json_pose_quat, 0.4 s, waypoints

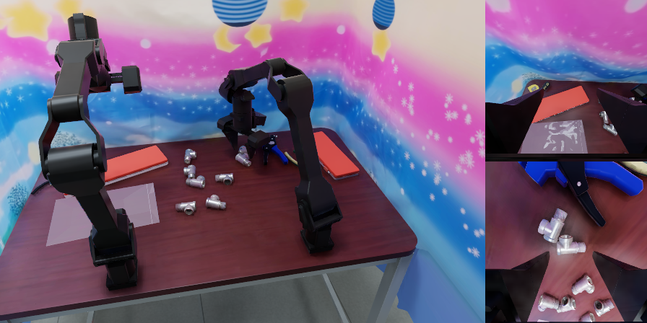R 374 -128 48, -3 -1 -100, -87 -49 3, 69. L 352 233 300, 78 0 -62, 0 -100 0, 86. Camera -549 80 676, 80 -18 -58, -22 -98 0
{"right": {"position": [0.374, -0.128, 0.048], "rotation": [0.012, 0.863, -0.504, -0.008], "gripper": 0.069}, "left": {"position": [0.352, 0.233, 0.300], "rotation": [0.001, 0.900, -0.001, 0.436], "gripper": 0.086}}

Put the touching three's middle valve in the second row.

{"right": {"position": [0.371, -0.129, 0.015], "rotation": [0.012, 0.873, -0.487, -0.008]}, "left": {"position": [0.352, 0.234, 0.300]}}
